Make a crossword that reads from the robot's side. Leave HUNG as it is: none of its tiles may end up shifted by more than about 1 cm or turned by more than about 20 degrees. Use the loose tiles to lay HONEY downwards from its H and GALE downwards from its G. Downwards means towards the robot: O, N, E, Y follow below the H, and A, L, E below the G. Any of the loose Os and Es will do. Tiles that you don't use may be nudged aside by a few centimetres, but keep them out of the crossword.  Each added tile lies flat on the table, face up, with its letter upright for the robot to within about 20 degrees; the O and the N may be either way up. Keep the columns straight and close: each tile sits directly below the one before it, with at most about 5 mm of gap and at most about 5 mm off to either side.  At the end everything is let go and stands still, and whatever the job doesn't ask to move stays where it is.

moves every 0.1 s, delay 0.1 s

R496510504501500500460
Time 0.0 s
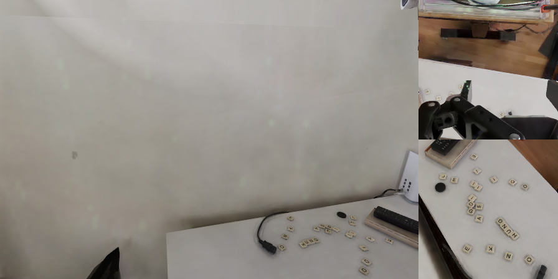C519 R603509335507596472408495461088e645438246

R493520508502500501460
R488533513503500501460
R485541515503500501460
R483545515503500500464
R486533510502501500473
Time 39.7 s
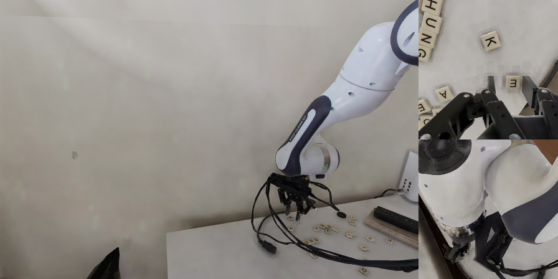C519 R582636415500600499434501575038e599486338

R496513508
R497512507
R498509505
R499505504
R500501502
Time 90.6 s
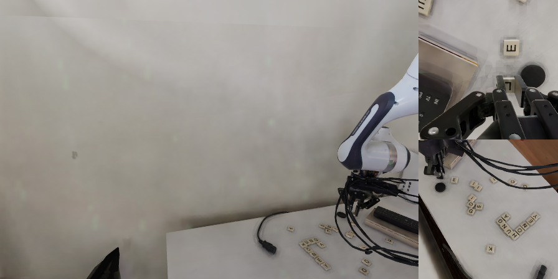C519 R641634417499600500408499538018e633480344

R467491461500484499490
R465492460501485499490
R464491459502485498490
R465490460502485498490
R467490460502485498490
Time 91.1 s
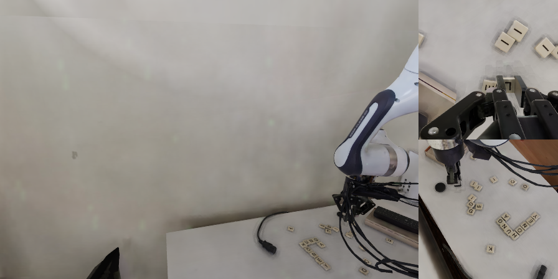C519 R628635405499600498402499522018e628476341

R467489461502485499490
R467489461503485499490
R468489462503485499490
R468490461503485499490
R467490461502485499490
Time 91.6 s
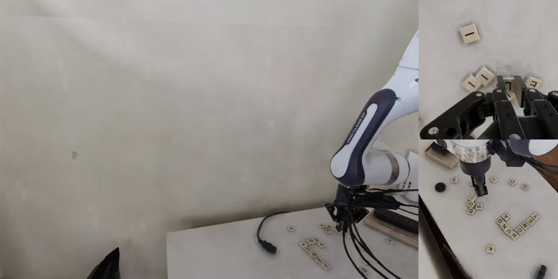C519 R615635393499600498400499506018e623472338

R468489463502485499490
R467489463503484499490
R468489465503483499490
R475489470503485500490
R481492475503484500490
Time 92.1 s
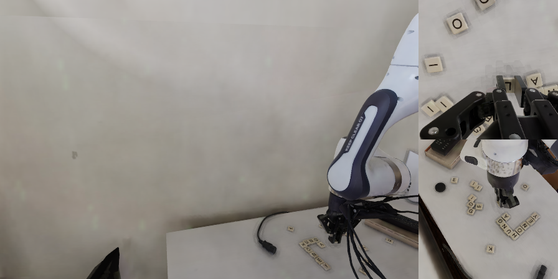C519 R601635380500600498401499486018e616470335

R486494480503482500490
R491496485503481500490
R494498489503480500490
R497502493503485500490
R498505496502490500490
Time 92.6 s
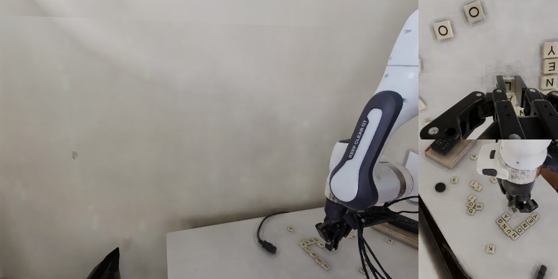C519 R598635377500600498405499468018e614469334

R499505498502495500490
R499507499502497500490
R498508501503497501490
R498508503503497501490
R497508504503498501490
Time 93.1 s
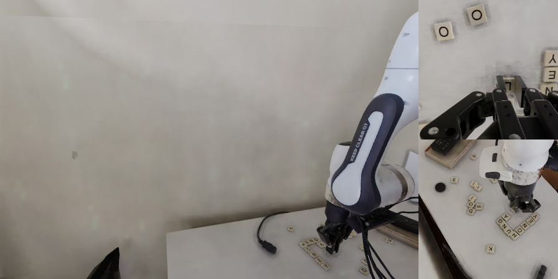C519 R599637375500600498406499465018e614470335

R497506506503498501490
R496504508503498501490
R496502508503498500490
R496502508503498500490
R496501507
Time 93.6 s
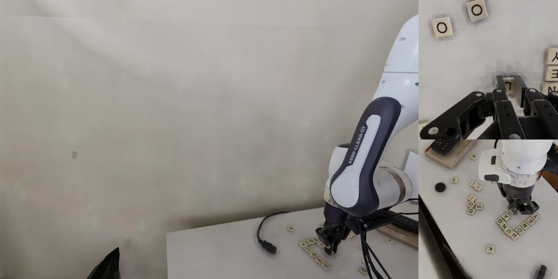C519 R598638377500600499406499465018e613472336

R496502506
R497502504
R498502503
R498502502
R498501501
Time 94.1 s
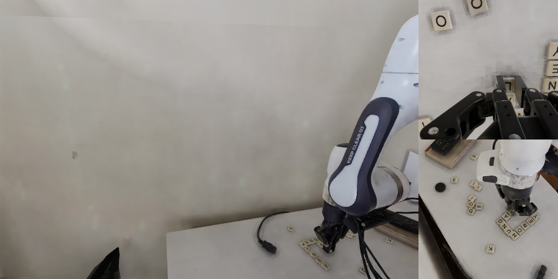C519 R598638378500600499406499465018e613472336

R498501501
R499501501
R500501502
R501501502
hold
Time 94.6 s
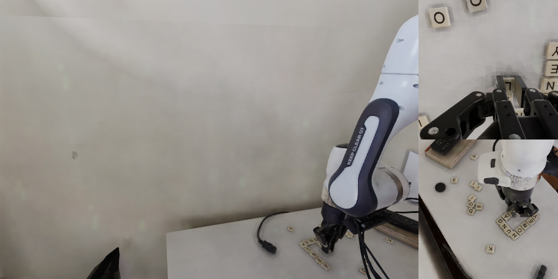C519 R597639378500600500407500462018e613472336

hold
hold
hold
hold
R500499499499501500521
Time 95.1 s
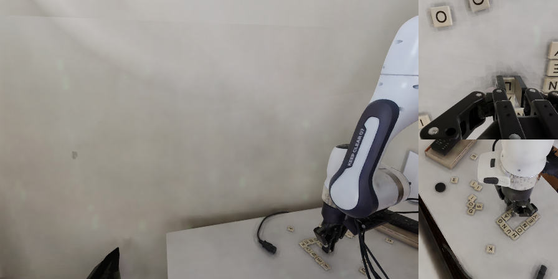C519 R597639378500600501407500463018e612473336

R500498499499501500521
R500497499499500500520
R500497499499500500512
R500489498
R501482496
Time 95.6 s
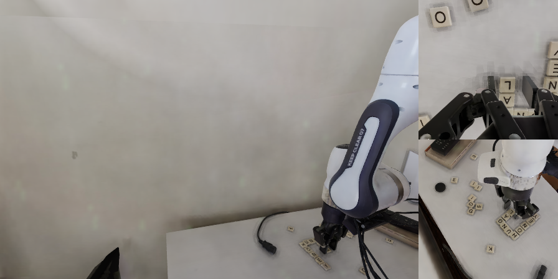C519 R597639378500600501407500463038e612472336

R504478502499508500500
R507475506499516500500
R514478514498523500500
R518483520498526501500
R520488527498528501500
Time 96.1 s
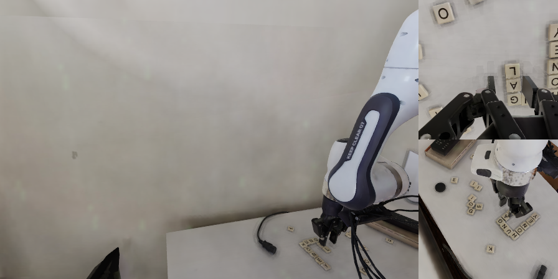C519 R600634384500600503402501480038e614470335

R521492531497528501500
R519495530497528501500
R515498527497527501500
R508501517497520502500
R504505511497520502500
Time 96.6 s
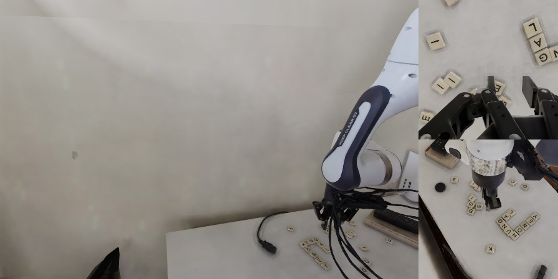C519 R607631396501600503401501515038e615471336

R502508507497523502500
R502511505497526502500
R502513503497527501500
R500514501497520501500
R498514499497512501500
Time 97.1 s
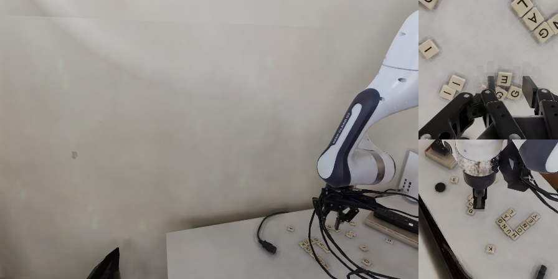C519 R609634398501600503409500541038e615473337

R497511498497506501500
R498509498498503501500
R498508498498502501500
R498507498498502501500
R498507499498502502500
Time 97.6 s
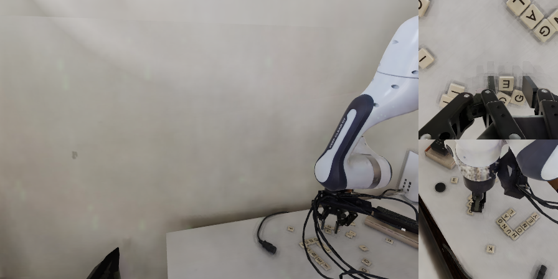C519 R609637398501600502410501544038e614476338

R498506499498502502500
R498506499
R498505498
R497505498
R497504498
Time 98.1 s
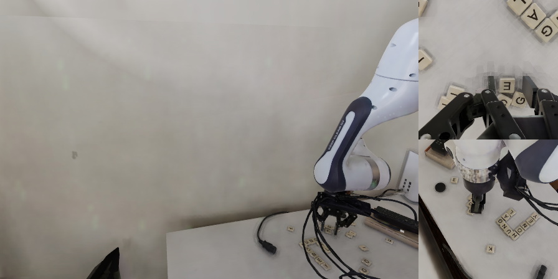C519 R609638398502600501410501544038e614477339

R497503499
R497502499
R497502498
R497502498
R497501498
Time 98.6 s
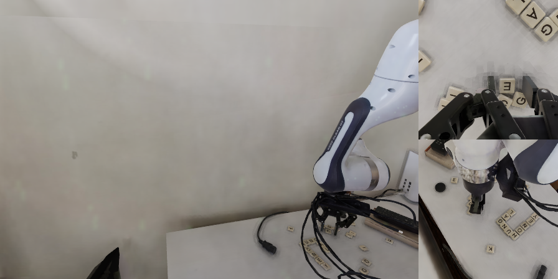C519 R608639398501600501411500546038e614477339

R498501498
hold
hold
hold
hold
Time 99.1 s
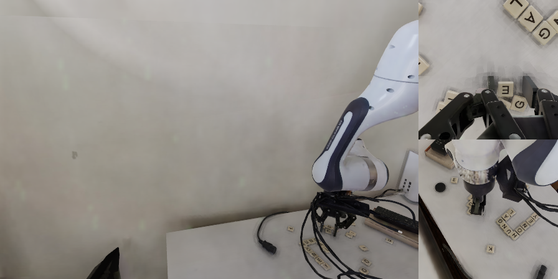C519 R608639398500600500411500546038e614478339

hold
hold
hold
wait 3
R501499500500500499462
R501499500500500499462
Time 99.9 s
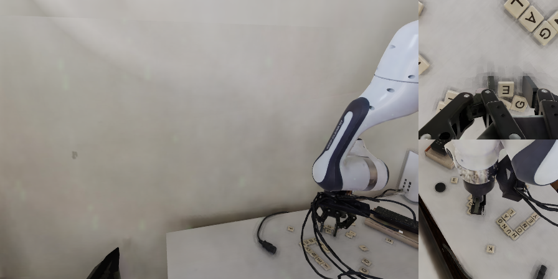C519 R608639398500600500411500545035e614478339

R501499500500500499465
R501499500500500499475
R501499500500500499483
R501499500500500499483
R501499500500500499483
hold
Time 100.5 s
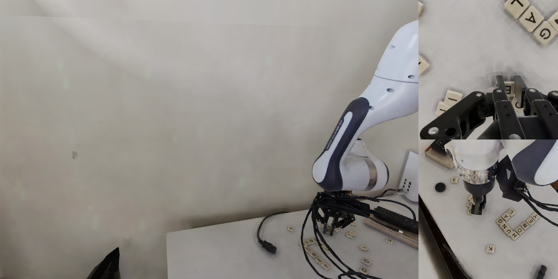C519 R608639398500600500411500545018e614478339

hold
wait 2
R500496499
R500493499
R500489498
R499485498
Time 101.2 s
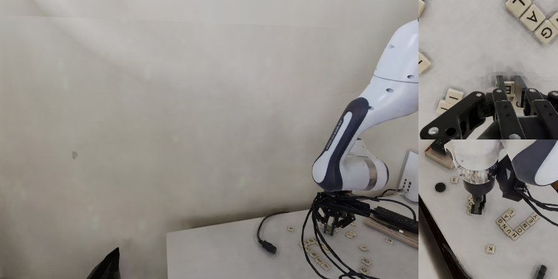C519 R608639398501600500411501545018e613477339

R499481497
R500479496
R498481486500493500490
R497485477500485500490
R494489462500477500490
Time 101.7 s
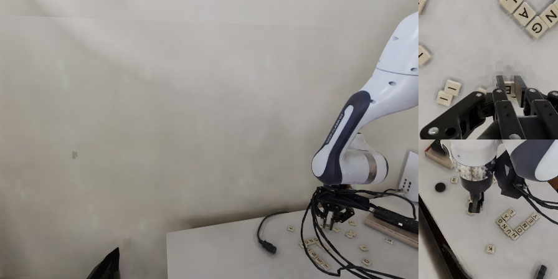C519 R607634398501600500409501541018e613474337

R491492453500474501490
R492493461501479501490
R491493459502478501490
R490492457502476501490
R492492465503481501490
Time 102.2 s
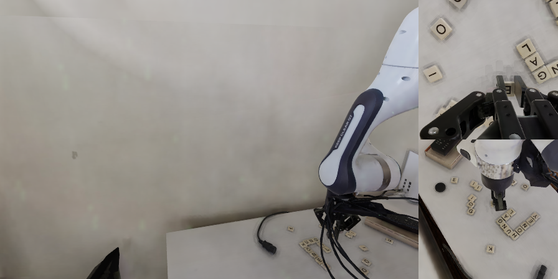C519 R604634383501600498401502514018e613470334

R491491464502479502490
R491490466502477502490
R493490473502480502490
R494492478503479502490
R494495482503476502490
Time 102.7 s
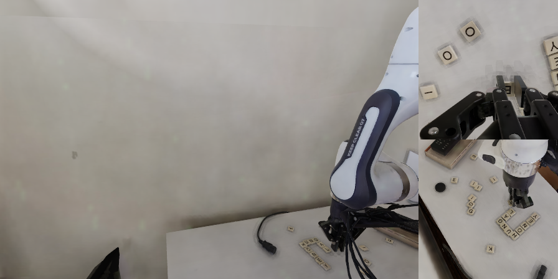C519 R602634374501600498400501493018e613468333

R495498486503473502490
R495500489502471502490
R495504493502478502490
R496507497502486502490
R498507499503492502490
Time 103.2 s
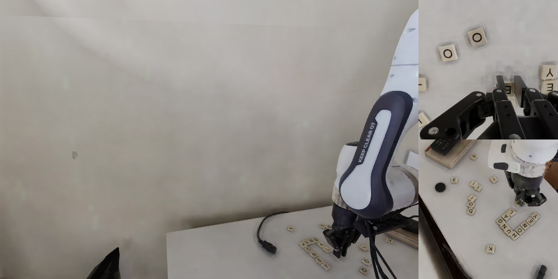C519 R601635370502600498406501467018e613468333

R498509500503495502490
R498510501503496502490
R497509503502496502490
R497508505502496502490
R496506507502496502490
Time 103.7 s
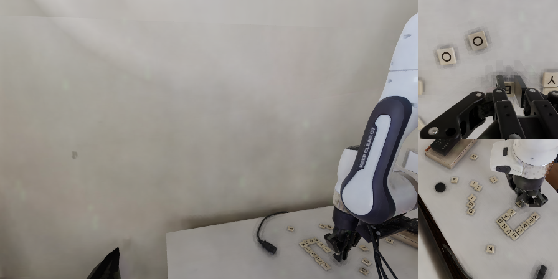C519 R601637369502600498406501466018e612469334

R495505509503497502490
R495504509502497502490
R495503508502497502490
R495503508502497502490
R496503506502497502490
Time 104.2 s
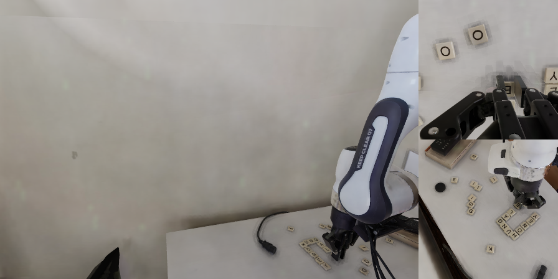C519 R600638371501600499406501466018e612470334

R496503505502497502490
R496503504501497502490
R497503503501497502490
R497503503501497502490
R497503503501497502490
R497503503501497502490
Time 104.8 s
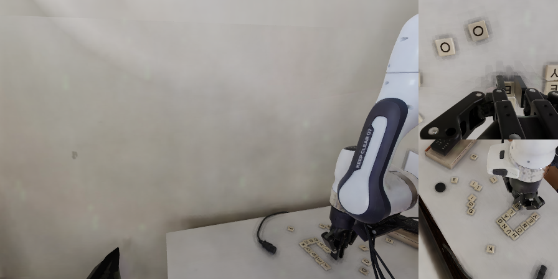C519 R600638372501600499406501465018e612471335

R497502502
R497501501
R498500500
hold
hold
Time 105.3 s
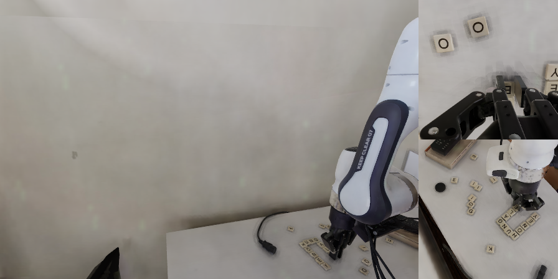C519 R600639372499600500407499463018e614471336

hold
hold
hold
R500499500500500500517
R500498500500500500517
R500497500500500500517
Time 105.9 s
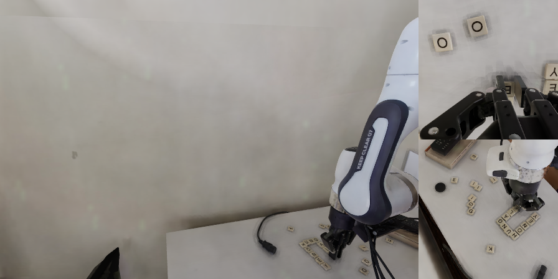C519 R599639372499600500407499463030e614471336

R501497500500500500508
R501491500
R501486500
R501471500500500499540
R501458498500500499540
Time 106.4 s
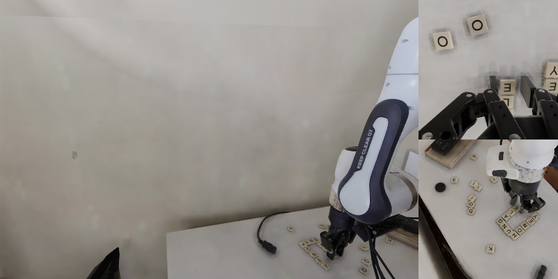C519 R599637374499600501407499463037e614469334

R502443495499500499540
R503433492498500499540
R503434489498500499533
R504438487498500499524
R504453486498501499516
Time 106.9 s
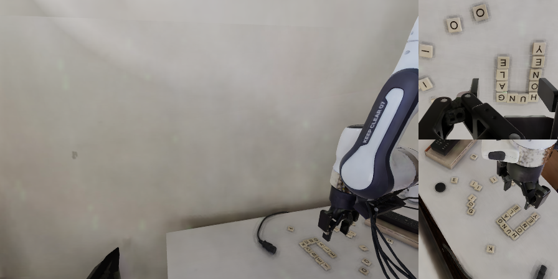C519 R599620376499600502407500463081e617458325

R504465486498501499507
R503479486
R503488487
R502492489
R502494490
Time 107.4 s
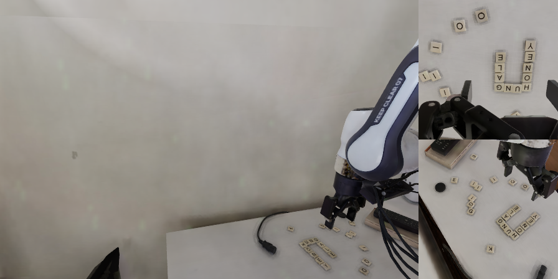C519 R599613374499600502407500463088e619451318

R501494491
R501493493
R500494495
R499496497
R499498498
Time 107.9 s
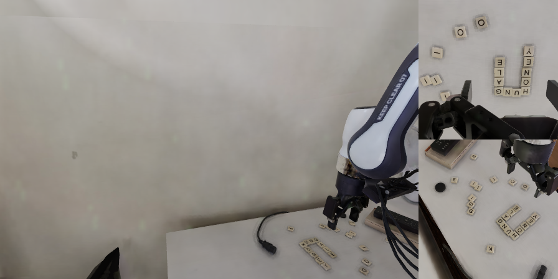C519 R600611373500600501407500463088e619450316

hold
R498501500
R498502501
R499502501
R499502501
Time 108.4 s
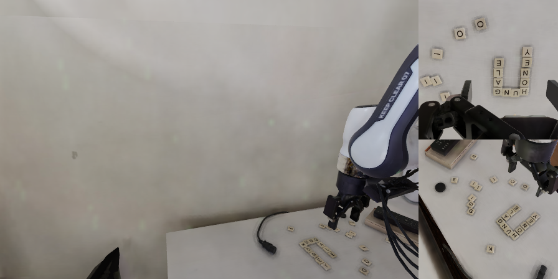C519 R600611372500600501407500463088e620449316

R500502502
R500502502
R500502502
R500502502
R500502502
R500502502
R500502502
R500502502
R500502502
R500501502
R500501502
hold
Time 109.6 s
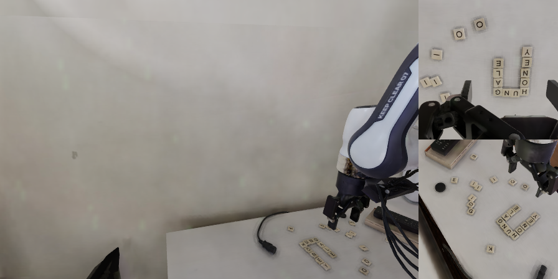C519 R599611372500600500407500464088e619450316

hold
hold
hold
hold
hold
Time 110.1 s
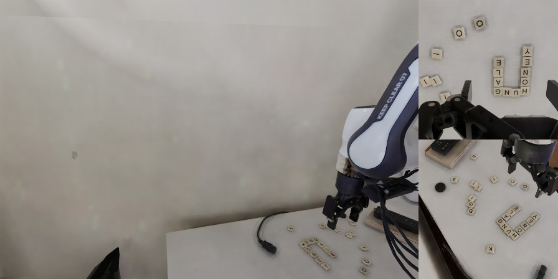C519 R599611372500600500407500464088e619450316

hold
hold
hold
hold
hold
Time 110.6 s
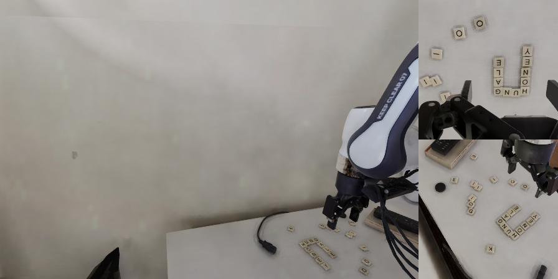C519 R599611372500600500407500464088e619450316

hold
hold
hold
hold
hold
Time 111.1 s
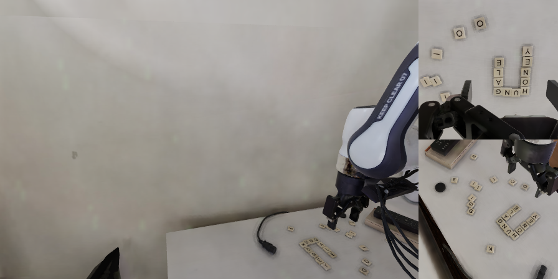C519 R600611372500600500407500464088e619450316

done
